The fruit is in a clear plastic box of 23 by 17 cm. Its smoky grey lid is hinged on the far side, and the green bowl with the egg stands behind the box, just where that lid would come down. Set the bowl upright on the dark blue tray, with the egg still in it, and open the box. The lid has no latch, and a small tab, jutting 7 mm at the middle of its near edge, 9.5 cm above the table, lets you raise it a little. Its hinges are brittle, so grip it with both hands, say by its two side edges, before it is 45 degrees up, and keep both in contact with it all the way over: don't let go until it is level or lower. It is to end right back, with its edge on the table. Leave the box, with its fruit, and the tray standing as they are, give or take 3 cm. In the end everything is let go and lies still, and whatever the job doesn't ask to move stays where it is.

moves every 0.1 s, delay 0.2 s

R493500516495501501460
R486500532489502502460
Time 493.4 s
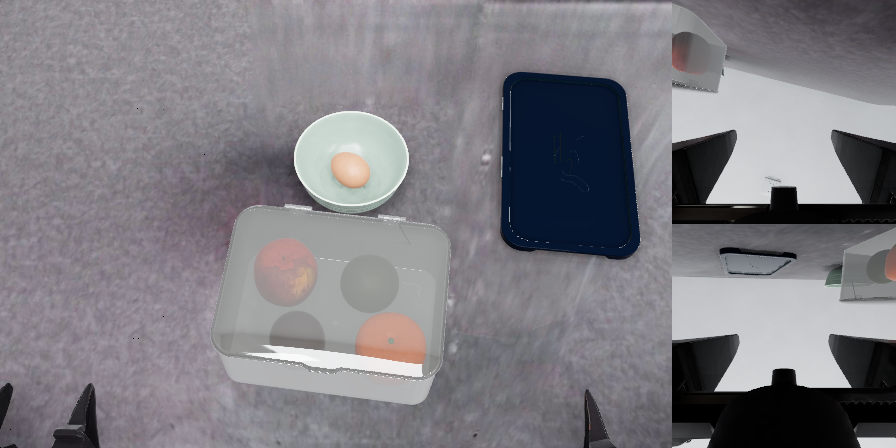C561 R562680309481521596402500481088 L426686311516531594404525509088

R479490551488504504463
R475486563486505506482
R472491566484505507493
R470498564482505506500
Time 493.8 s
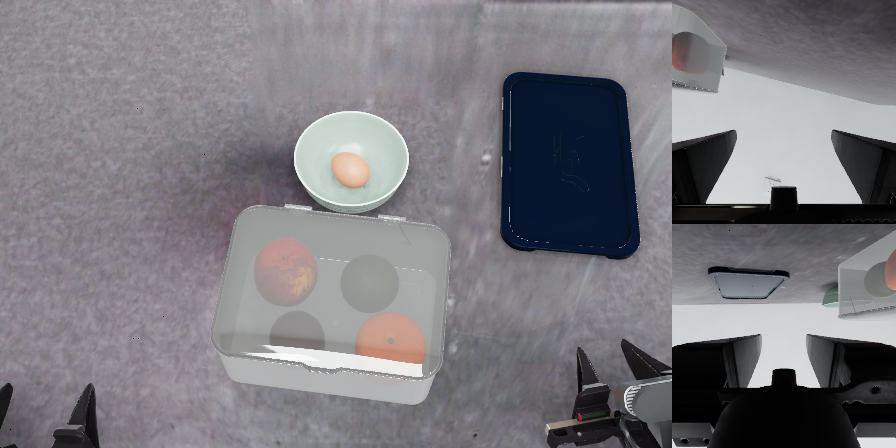C561 R556682323482540590402495482040 L426686311516531594404525509088

R467506560479505506500
R466512557477505505500
R463518553476505505500
R461522550476504505500
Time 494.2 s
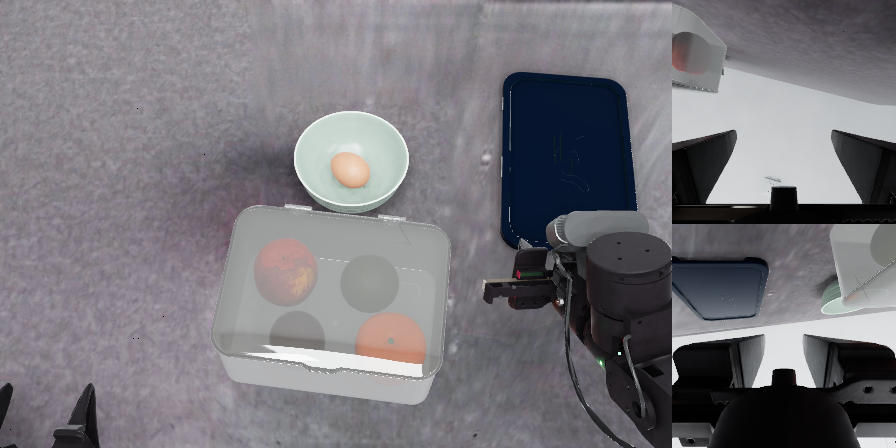C561 R543680349482559579402484490037 L426686311516531594404525509088

R458527545475504505500
R456530542475504505500
R460531532477503504500
R465530524479503503500
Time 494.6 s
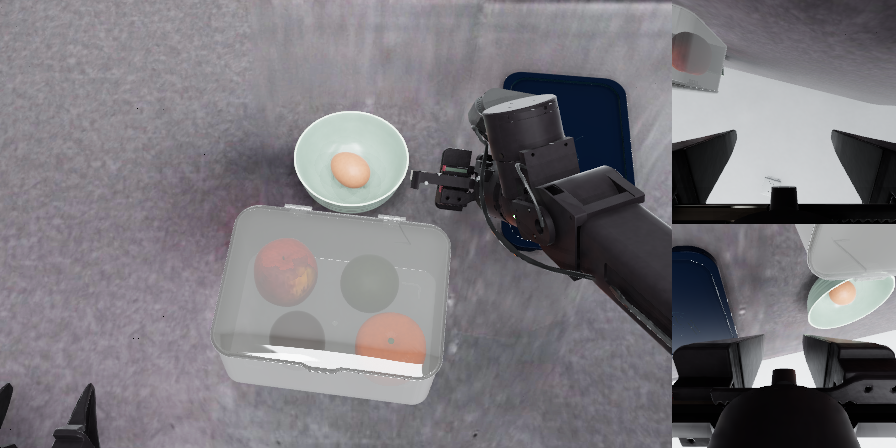C561 R527685371481577561403476501037 L426686311516531594404525509088

R481521510486502501500
R494514497492501499500
R500508496497500499500
R500506499
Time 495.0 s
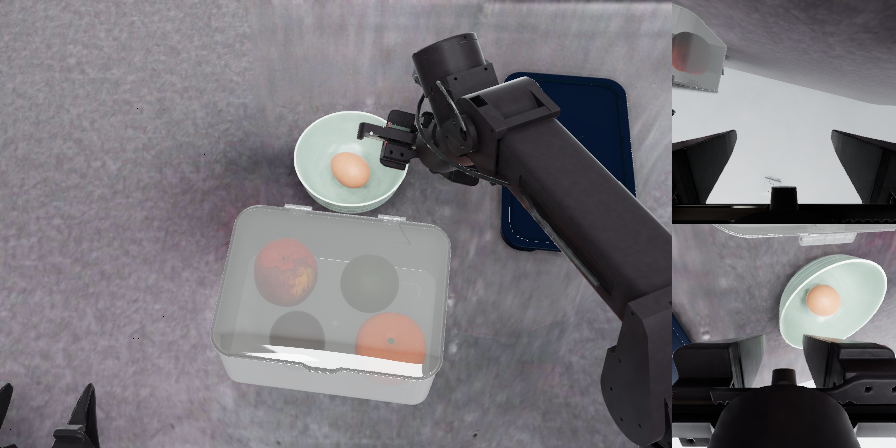C561 R516693380479587545404473509037 L426686311516531594404525509088

R499506500
R499504501
R499504500
R499505500
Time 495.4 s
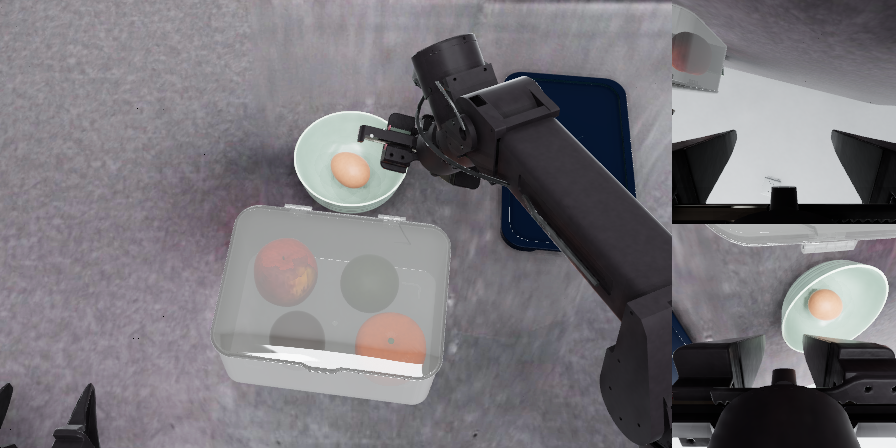C561 R516693380480588544404473509037 L426686311516531594404525509088

R499503500
hold
hold
hold
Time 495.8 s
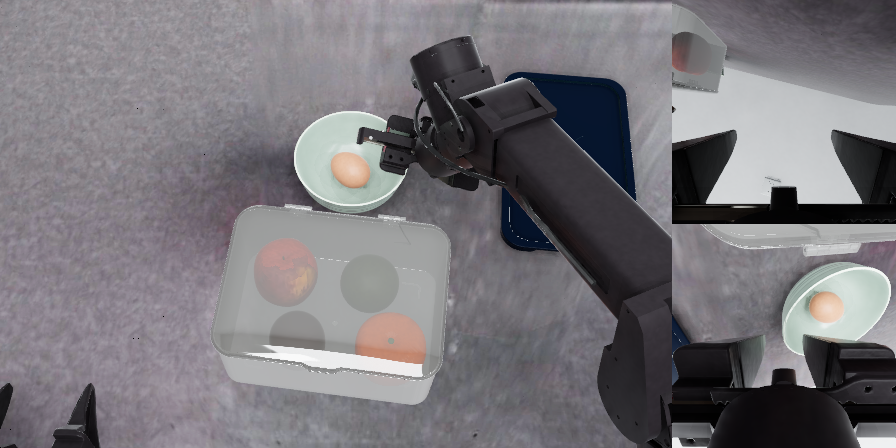C561 R516694380480588543404473509037 L426686311516531594404525509088

hold
R498511506
R495522512
R494530514
R493530514
R496516510
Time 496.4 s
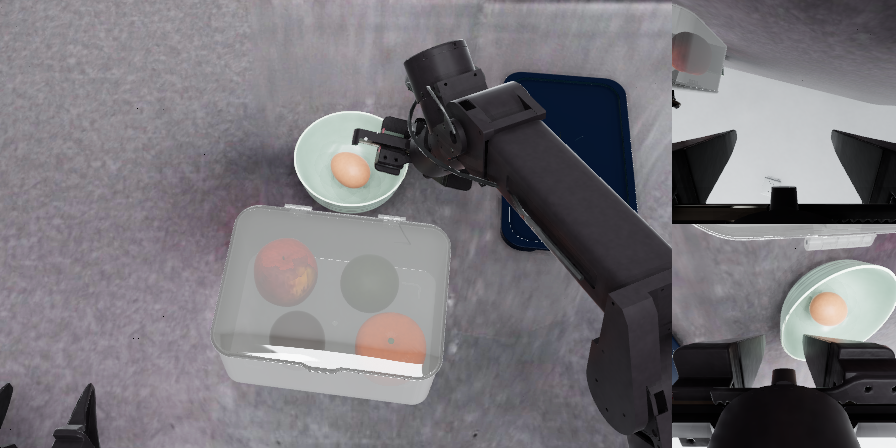C561 R515700383480588543404473509037 L426686311516531594404525509088

R498506504
hold
hold
hold
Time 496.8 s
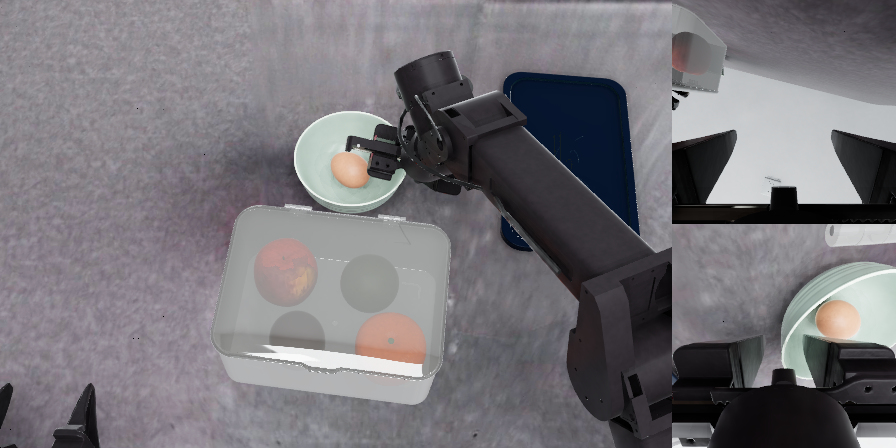C561 R513706386480588543404474509037 L426686311516531594404525509088

hold
R501500500500500500464
R501500500500501500464
R501500500500501500479
hold
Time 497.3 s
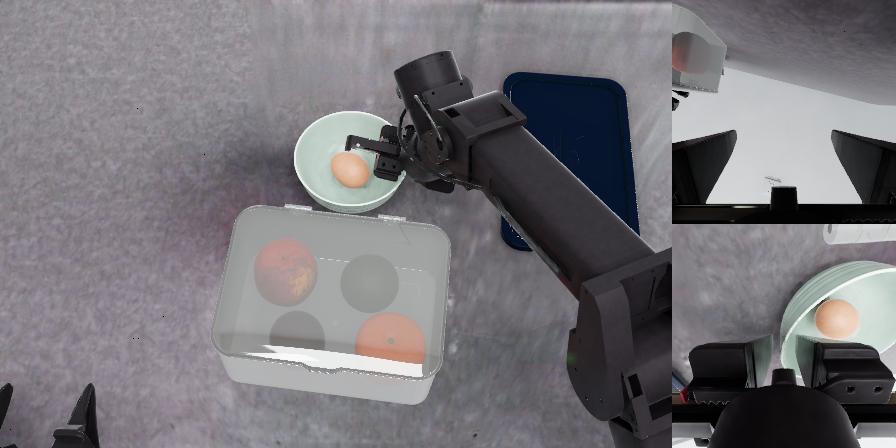C561 R513706386480588543404473509013 L426686311516531594404525509088

hold
hold
R501488500
R502476500
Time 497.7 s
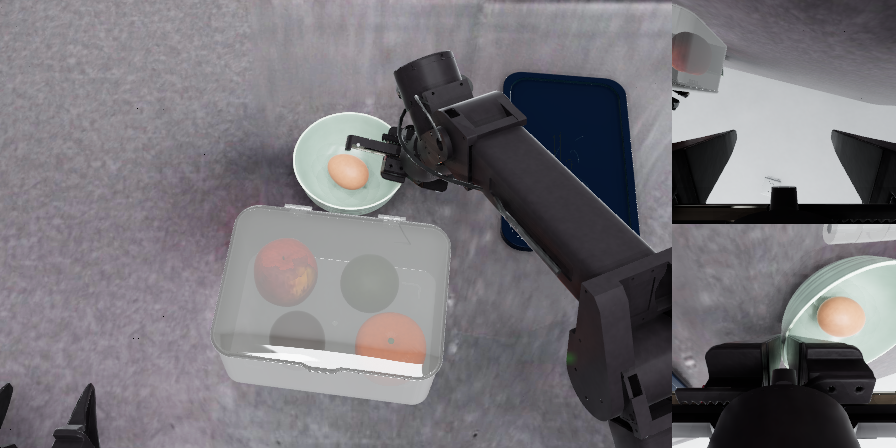C561 R513706386480588543404473510005 L426686311516531594404525509088

R514471503
R526473504500501500497
R545482506500503500497
R557490508500504500497
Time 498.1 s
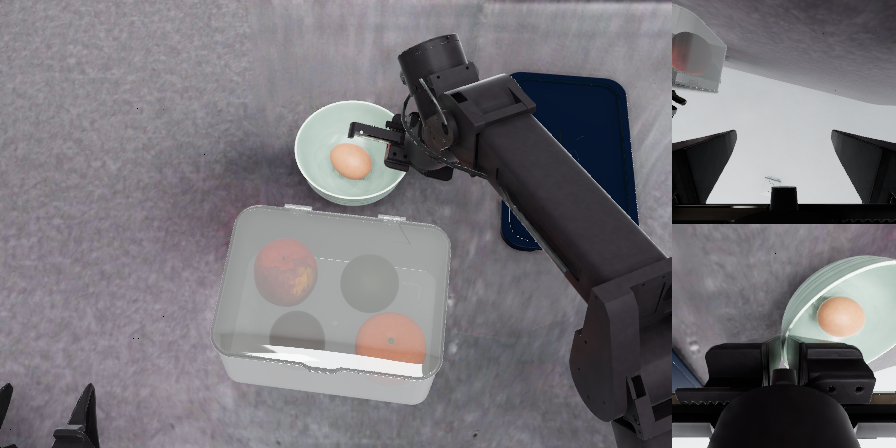C561 R516699386480588543404474510005 L426686311516531594404525509088

R560494510500503501497
R560494511501503501497
R557493510502502501497
R556492510502502501497
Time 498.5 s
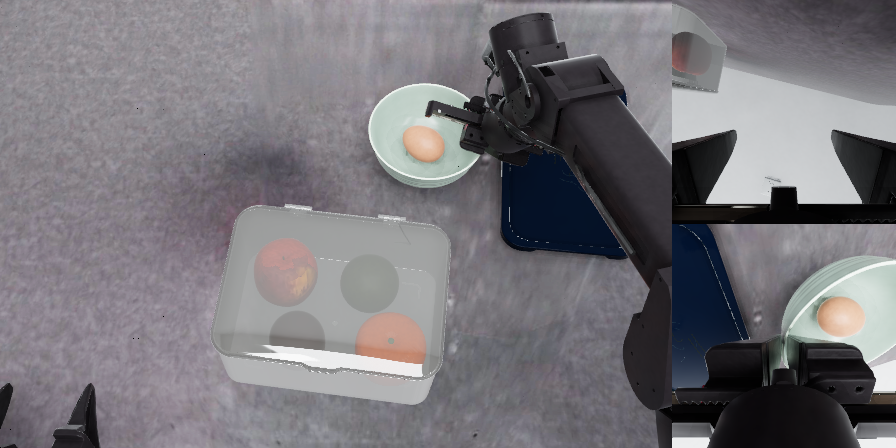C561 R539697389485589543405475518005 L426686311516531594404525509088

R557493511502502501497
R558493510501503501497
R555497508500502501497
R552500506499502501497
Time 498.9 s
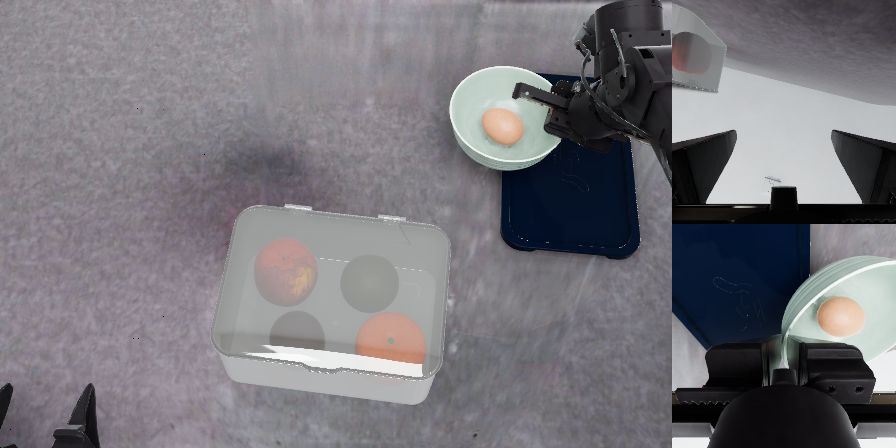C561 R563694393487588546406474523005 L426686311516531594404525509088

R537508504
R523515502
R506520502
R499521503501498502497
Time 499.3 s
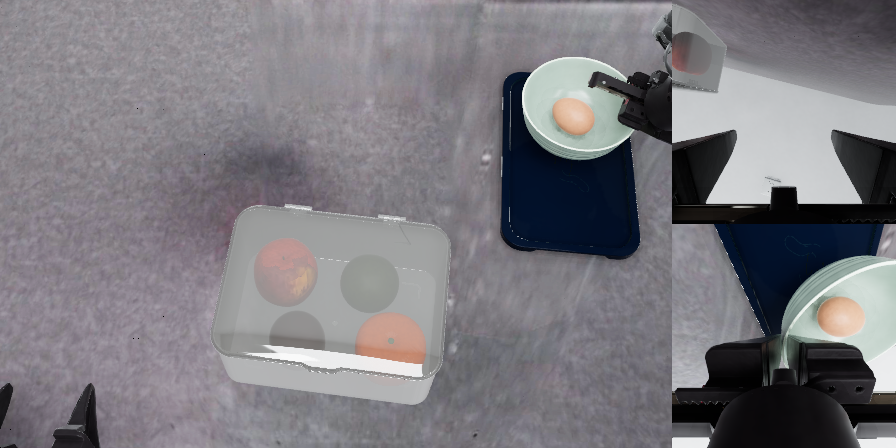C561 R582696395490589545407475528005 L426686311516531594404525509088

R497515503
R497510503
R498503503
R498501502
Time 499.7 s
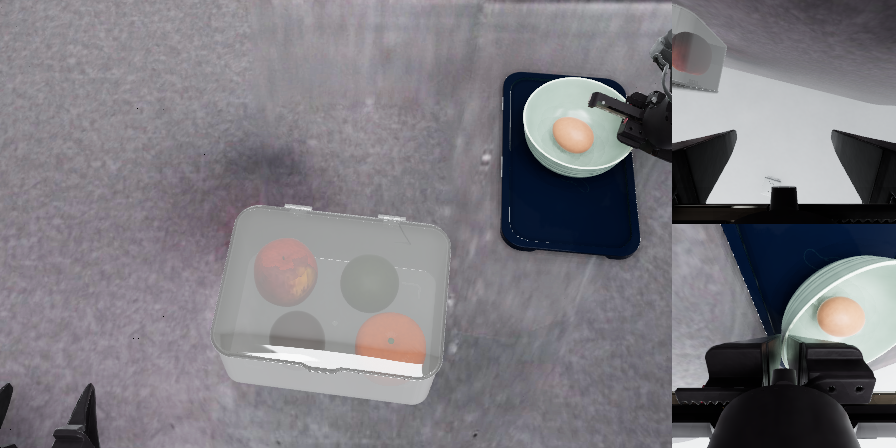C561 R583704395489589544407475528005 L426686311516531594404525509088

hold
hold
R499501500500499501533
R499501500500499501533
R499501500500500500522
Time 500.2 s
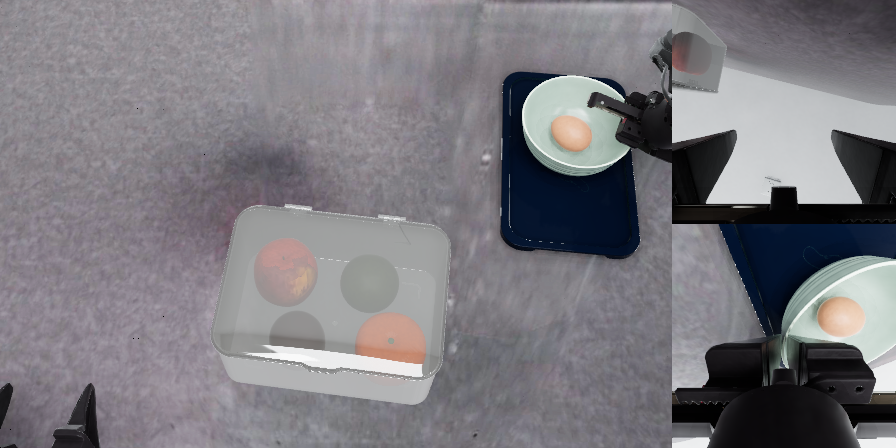C561 R583704396488588545407474527009 L426686311516531594404525509088

hold
hold
hold
hold
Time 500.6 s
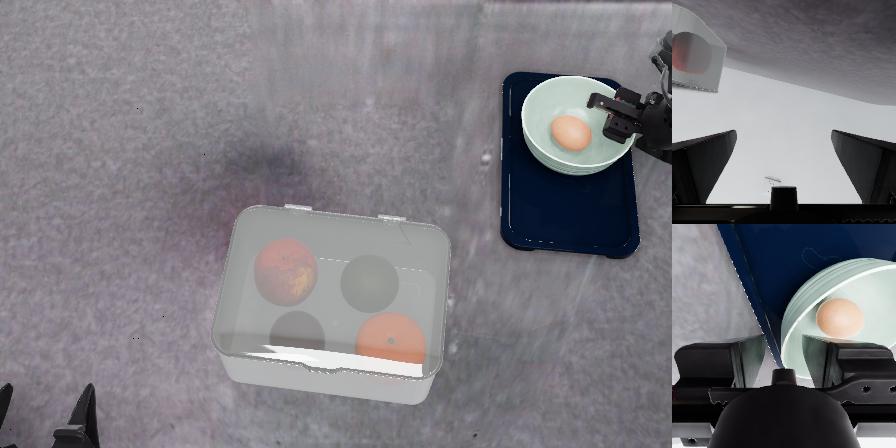C561 R582704396488588546407473527035 L426686311516531594404525509088

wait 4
R502486492 L509492498504505507460
R504471485 L518485497508510515460
R498464477507495498500 L523481496511512521463
R491468472513490495500 L524477496514512523482
R480478475520484491500 L526473497516513523493
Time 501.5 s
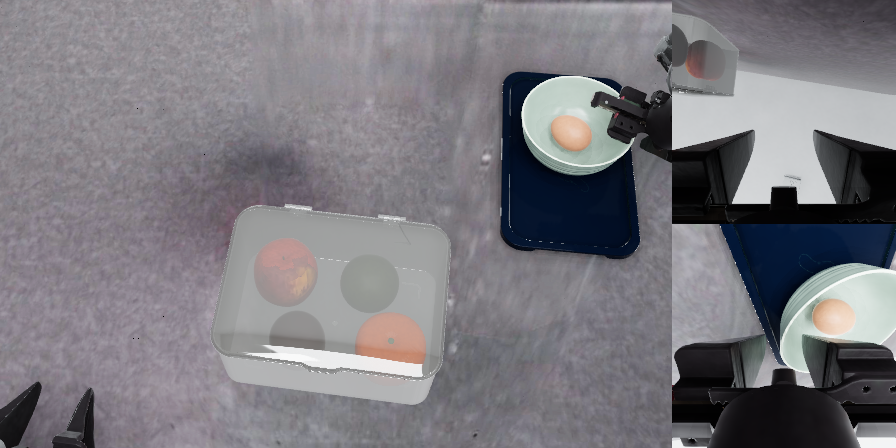C561 R583699391488588546407474526035 L432685310523528593403513520049

R473484479525479489500 L527472498517513523500
R470485481529477488500 L528475499517513522500
R471483481530477488500 L529476500517513522500
R471481481530478488500 L531479501517513521500
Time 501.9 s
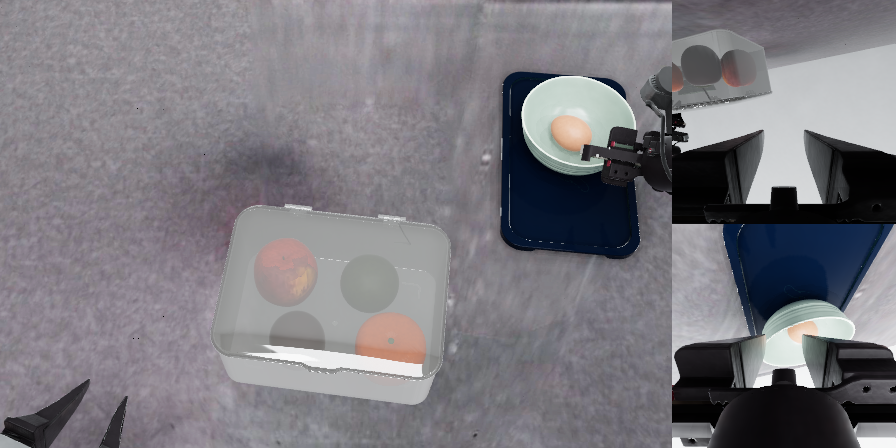C561 R575694379486578561402480502035 L443681308534522591410480539037

R470480480530478488500 L532482502517513521500
R470481479530478488500 L533484503517513520500
R470481478530477488500 L534487503517514520500
R469480476529477488500 L534489504517515519500
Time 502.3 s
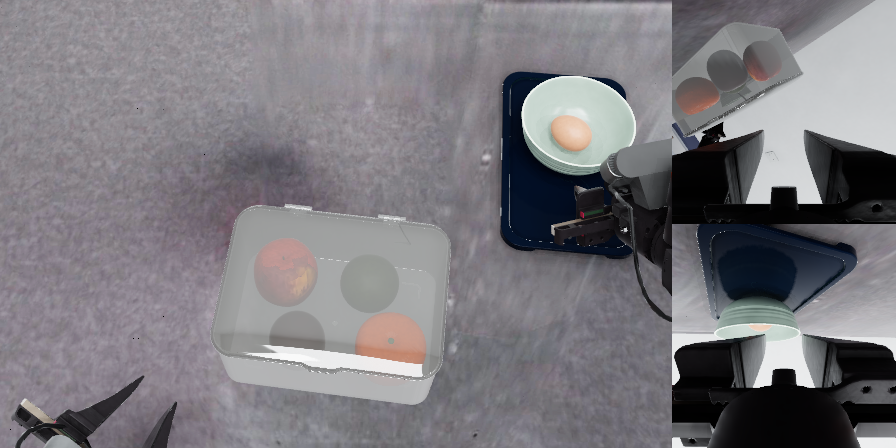C561 R564691368476557579404499471035 L455679307546520586430448549037

R469480475529477488500 L535491505518515519500
R468481474530478488500 L536495505517516519500
R468482473530478488500 L535496505517516519500
R468483472529478488500 L535499505517516519500
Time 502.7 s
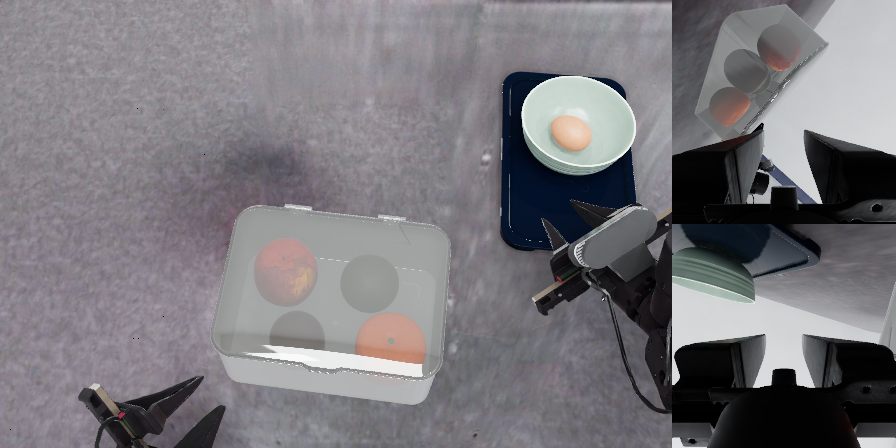C561 R552687358458534584418526449035 L467682308556522580459424550037

R469484471529478488500 L535502505516516519500
R468486470529477488500 L535504505516516520500
R468486469529477488500 L535506505516516520500
R469487468528478488500 L534508505515516520500
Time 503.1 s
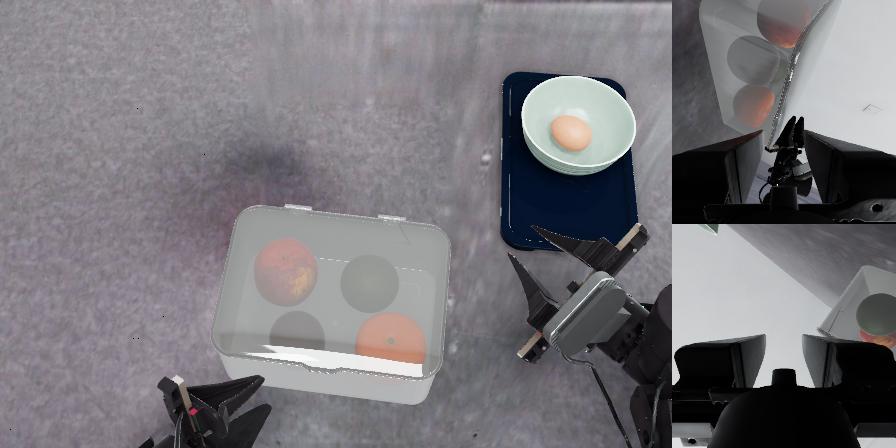C561 R540684348439513578440556443035 L479686309566526571492409541037

R471488468526479489500 L533508505514515520500
R483492480516487493500 L521504503509510512500
R493496491507495497500 L509501501503504505500
R499500498 L504499501
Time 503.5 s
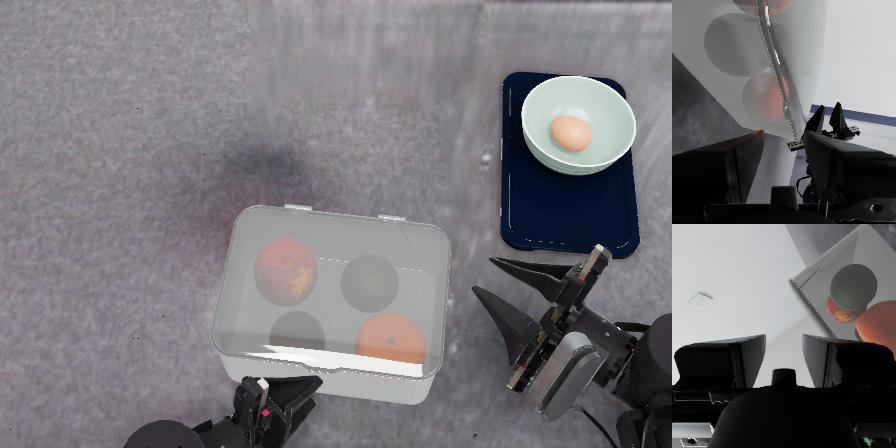C561 R529680337421500561464580452035 L490689311571532562522405524037

L503498502
L503496502
L503496502
L502498501
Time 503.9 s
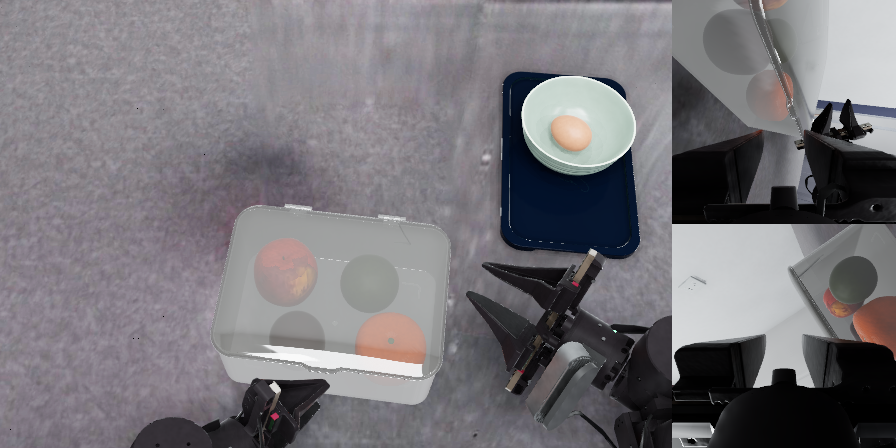C561 R528679336419499559466582454035 L491690310571534561525406522037

L501499501
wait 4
L501499508
L503498517
L502500517
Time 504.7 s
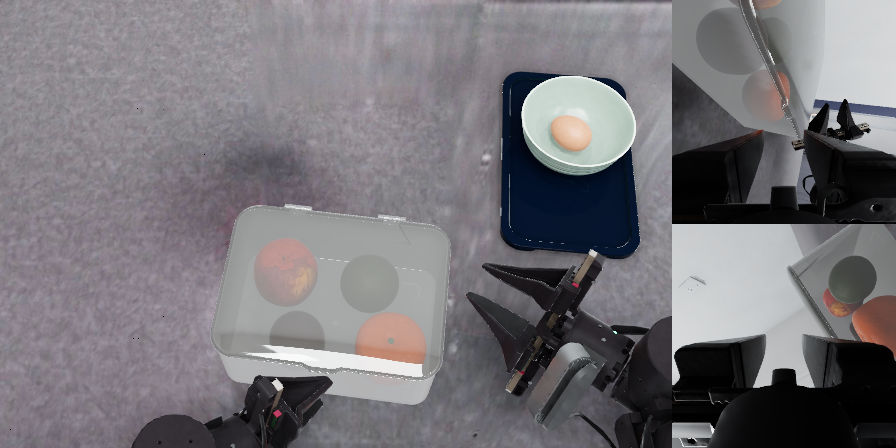C561 R528679336419499559466582454035 L492689311572533561525406522037

L501502512
L501499505
L500496502
L500490500
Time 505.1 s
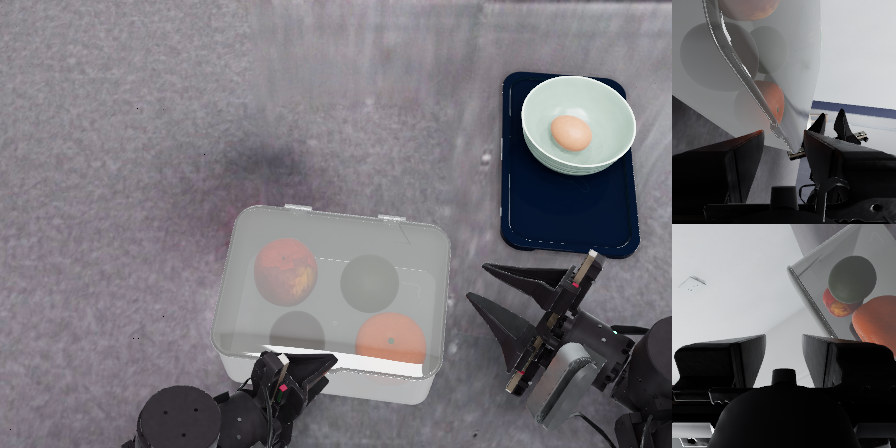C561 R528679336419499559466582454035 L493689317572533561524406522037

L500484500
L500478503
L500475507
L500469510
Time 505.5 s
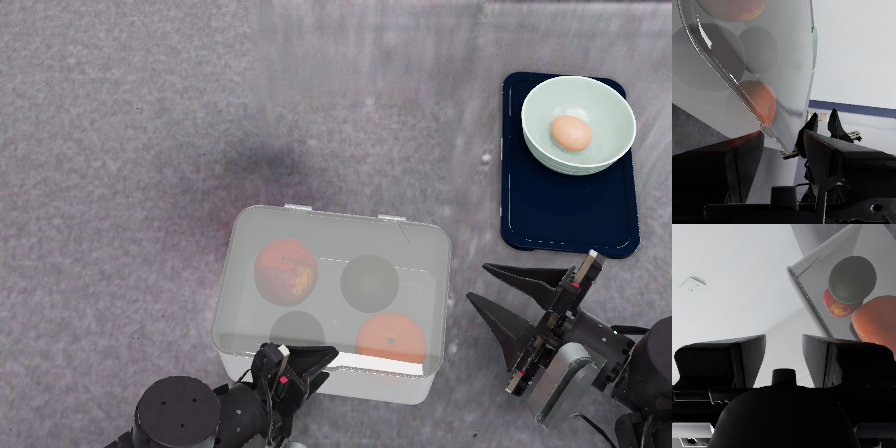C561 R528679336419499559466582454035 L493685317572533561525406522037

L500466512
R495500505 L500468511
R490500510 L500471511
R484501513 L499478509
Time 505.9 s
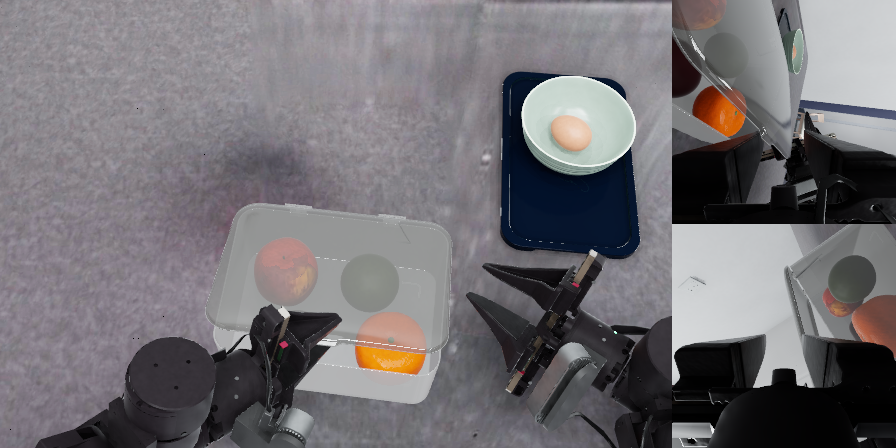C561 R528679336419499558466582454035 L494672321572533561524405522037

R482501514 L499483508
R484501512 L499491504
R487502510 L499495502
R493503506 L499498500
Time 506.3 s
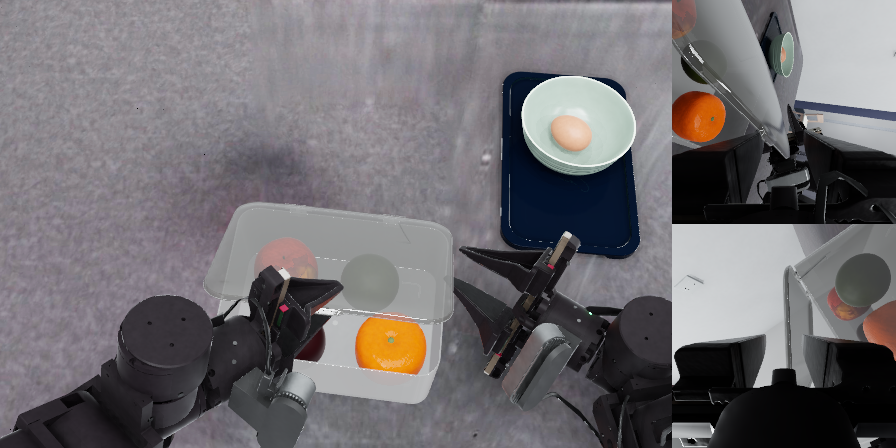C561 R522678340418499558466582454035 L494665324572534560525406522037

R498502503 L500497501
L500496501
L499496501
L499497501
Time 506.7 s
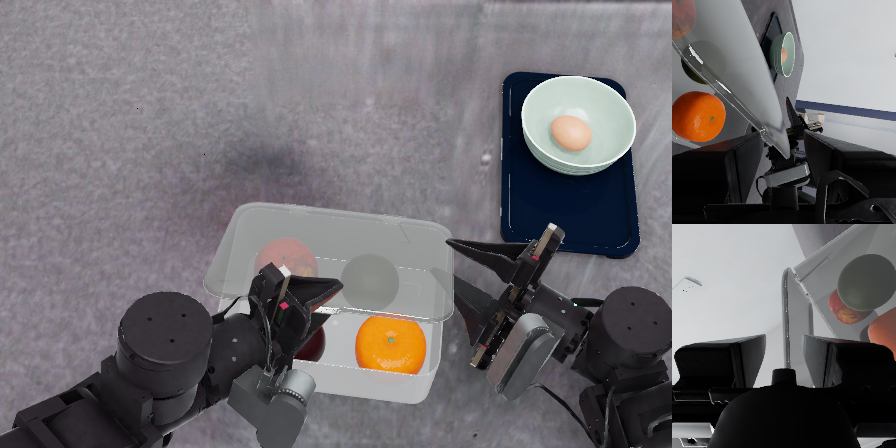C561 R520679342419499558466582454035 L494665324572534560525406523037

L500498501
hold
hold
hold
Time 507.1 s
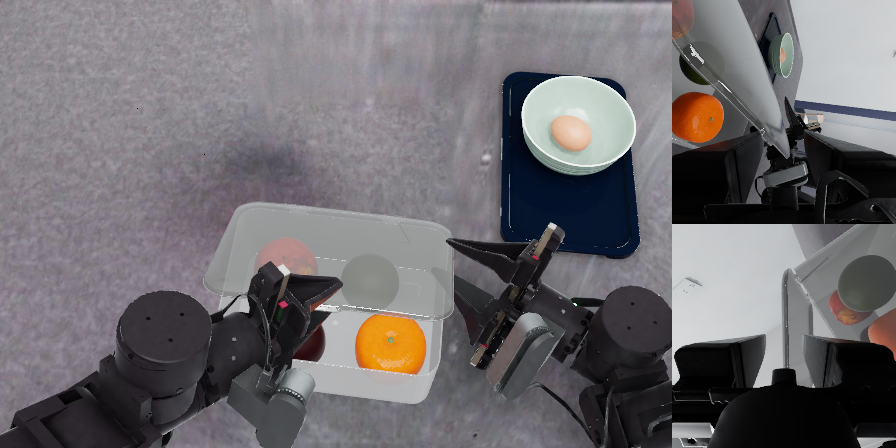C561 R520679343419499559466582454035 L494664325572534560525406522037

hold
R499500500500500500470
R500500500500500500470
R500500500500500500484
hold
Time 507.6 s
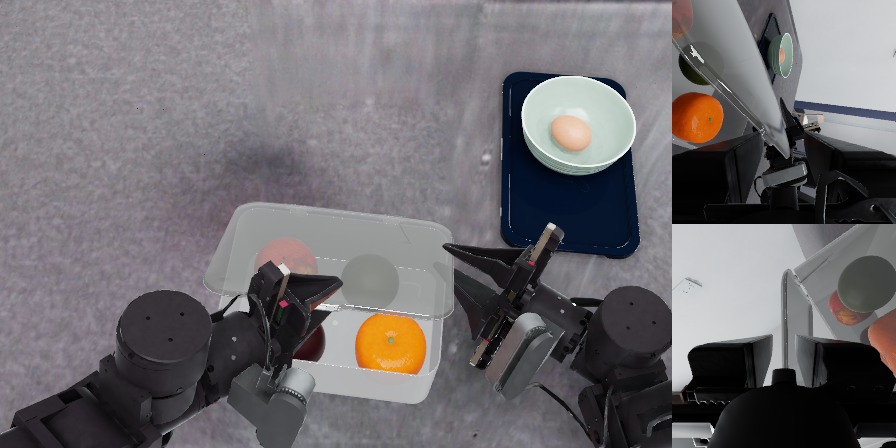C561 R520679343419499559466582454014 L494664325572534561525406522037

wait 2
R500501499500500500506 L488502492498502496500
L475505484495504492500
L457505487491507487500
L446503493488509483500
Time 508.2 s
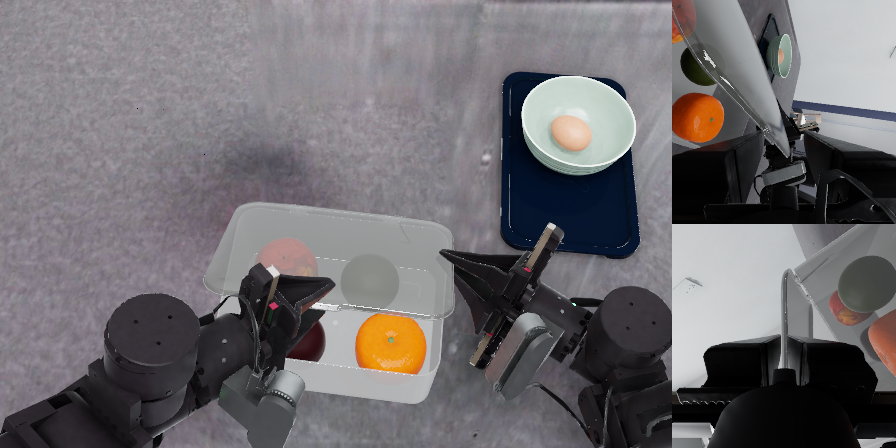C561 R520679343419499559466582454006 L491664324573532560522405523037

L442503501487510481500
L445505503487512480500
L461517518487512480500
L478527531487512480500
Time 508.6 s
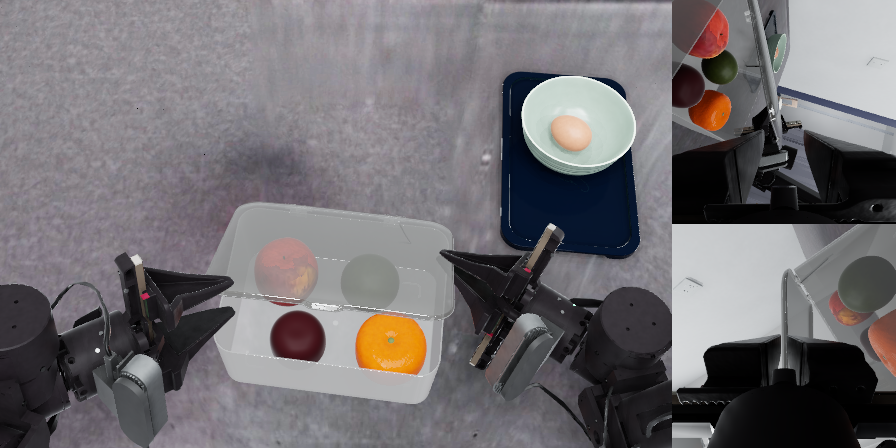C561 R520679343419499559466582455006 L468664325583521552503406534037

L496530540488511481500
L506527542490510481500
L514519531493506487500
L518511519494504492500
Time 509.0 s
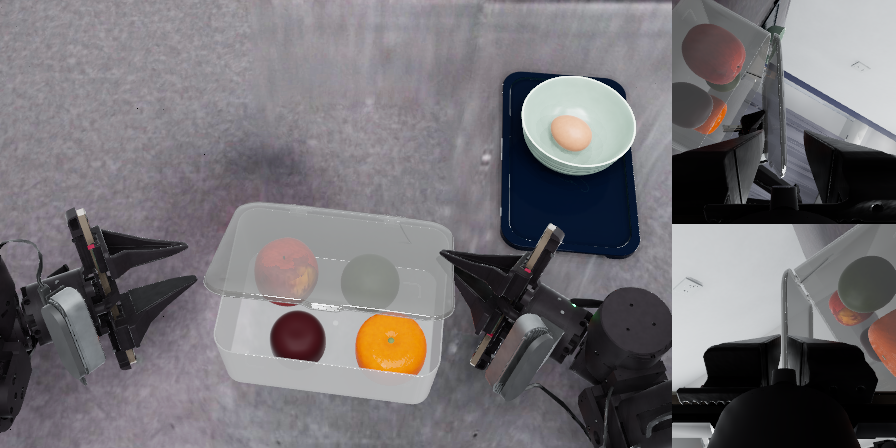C561 R520679342419499559466582455006 L460675340592507540485414549037

L522505512496502496500
L521507510495500498500
L513507505496500499500
L504507502495500500500
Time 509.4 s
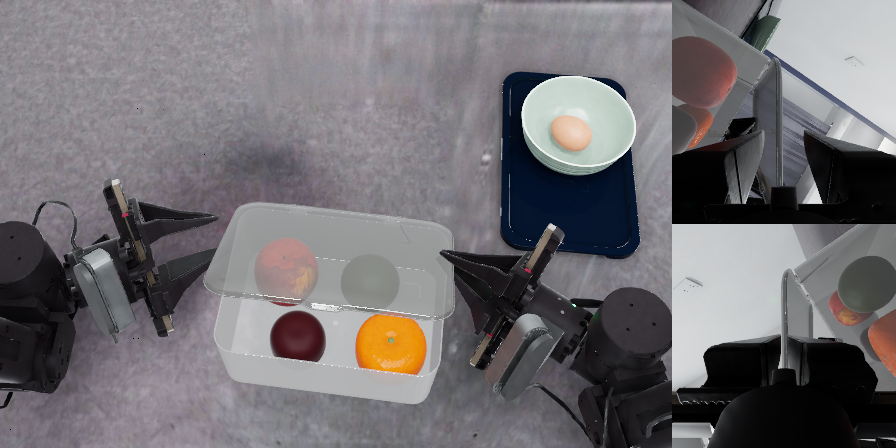C561 R520679343419499559466582455006 L467678348594499535480417552037

L501508499495500500500
L500507499496500500500
L499507499496500500500
L499507499496500500500
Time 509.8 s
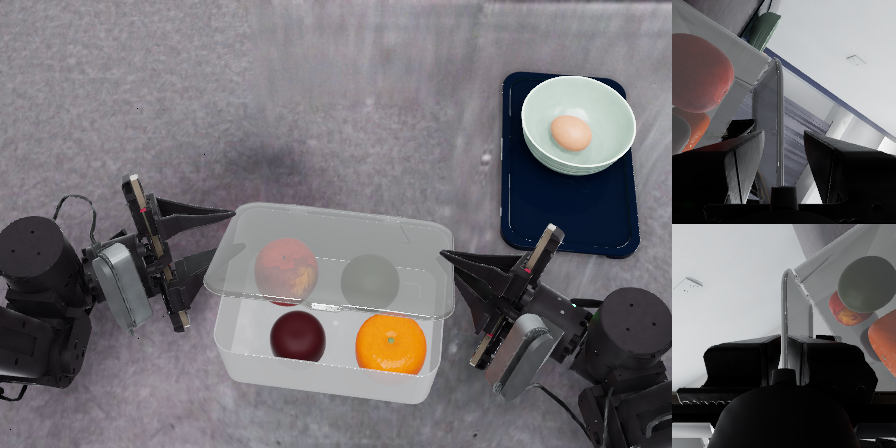C561 R520679343419499559466582455006 L470678349594499534480417552037

L500506499496500500500
L500505499
L500503499
hold
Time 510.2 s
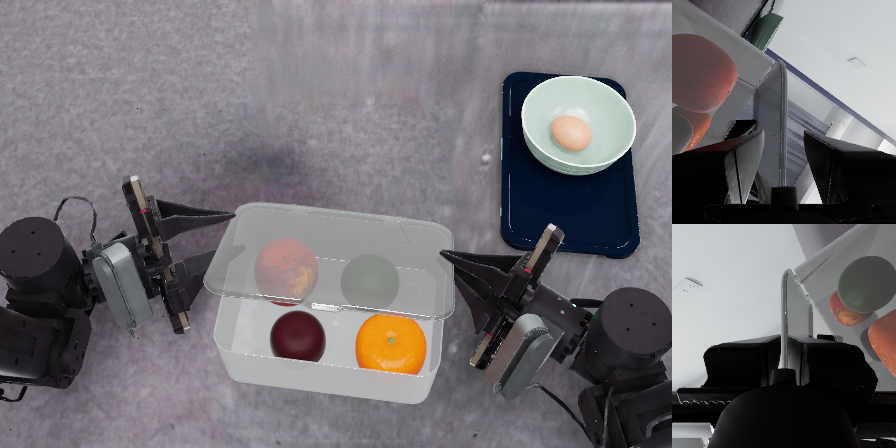C561 R520679342419499559466582455006 L470679349594499534480418554037

hold
hold
hold
L500500500500500500469
L500500500500500500469
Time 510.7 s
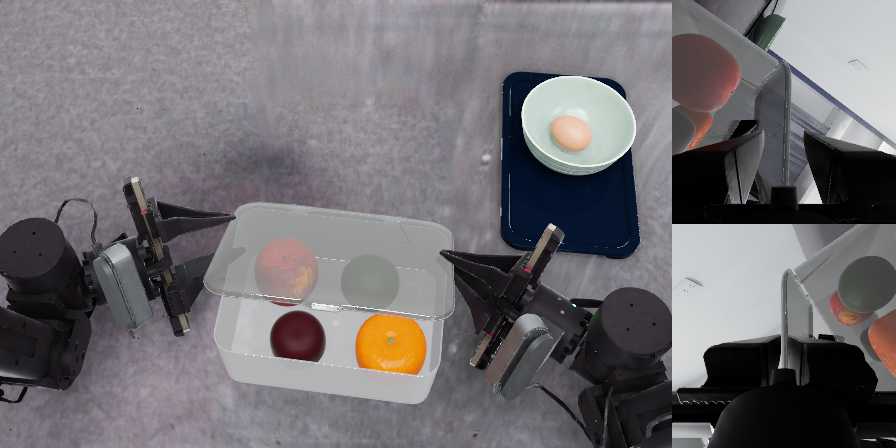C561 R520679342419499559466582455006 L470680349594500534480419555037

L500500500500500500483
hold
hold
hold
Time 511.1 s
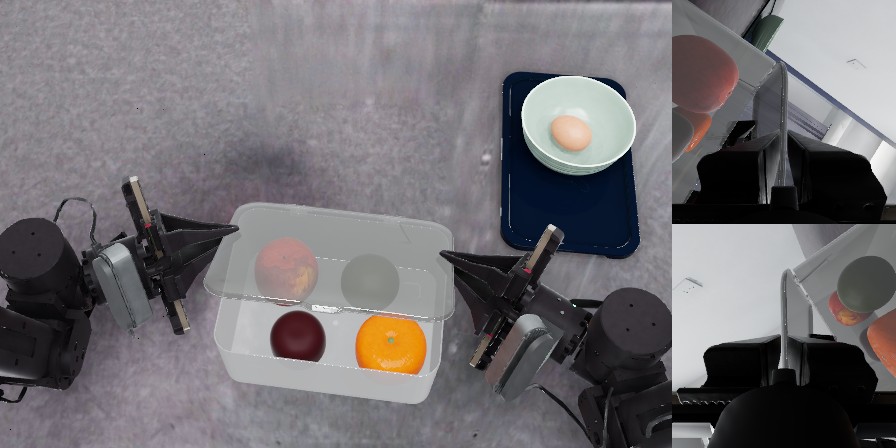C561 R520679342419499559466582454006 L470679349594499535480418554006

L500501499500500500505
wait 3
R500496502496499503500 L500498502494500499507
R500492504491499506500 L501494503489500497500
R501487508483500510500 L502489507480500494500
R502483511478500514500 L502485511474500492500
R503482515475500516500 L502483516470500491500
R503483517474500517500 L502484518469500491500
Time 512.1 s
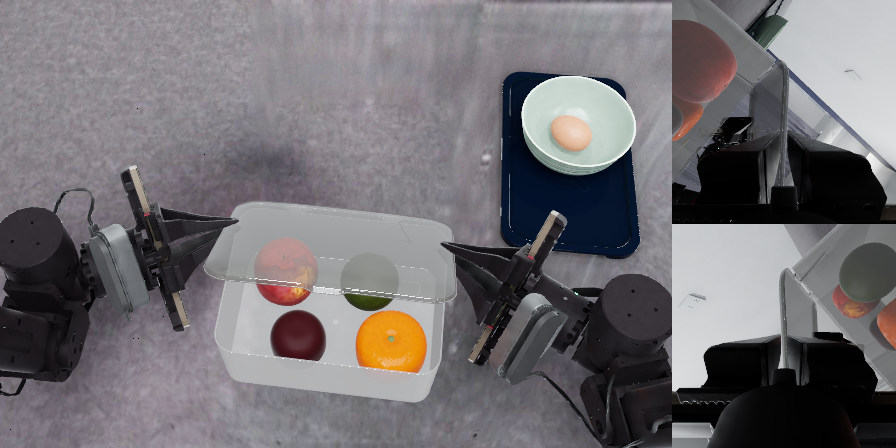C561 R520677345419502559459571442006 L470677351594501535476430567006

R503485519474501517500 L502487519468499491500
R503487520473501517500 L502489520469499491500
R503490521473501517500 L502491521469498491500
R504492521474501517500 L503493522470498491500
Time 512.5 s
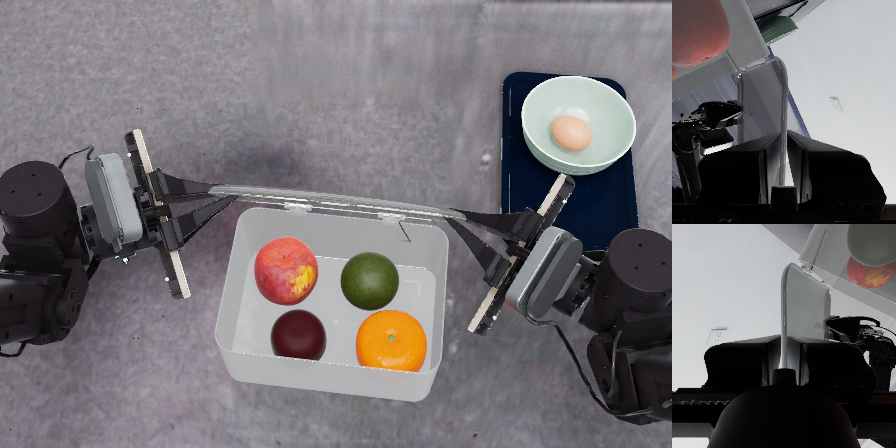C561 R521672352419505559447538424006 L471672358594505535469463588006

R504495522474502516500 L503496523470498492500
R504497522474502514500 L503498524470498493500
R504500522474503513500 L503500523470497494500
R504502522474504513500 L503502523471496495500
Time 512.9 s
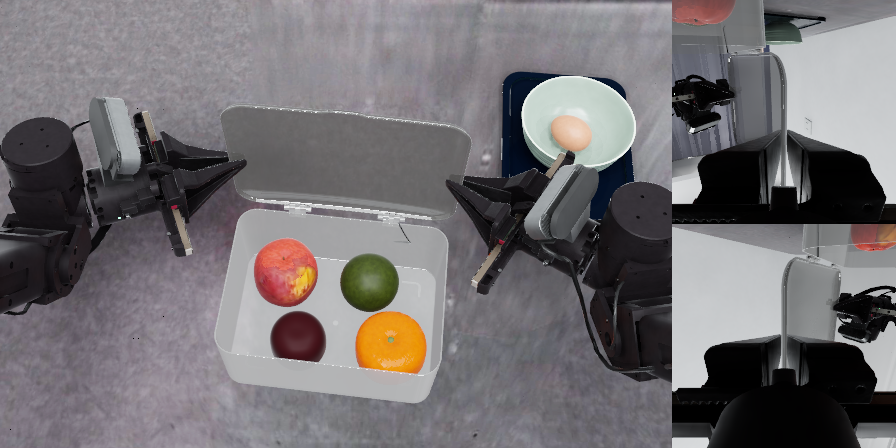C561 R522671360419509558441497419006 L471671366593509534465504594006

R504505521474505512500 L503505522471495495500
R504507521474505512500 L503507521472495495500
R503510519474505512500 L503510520472494496500
R503512518474506511500 L503511518472494496500
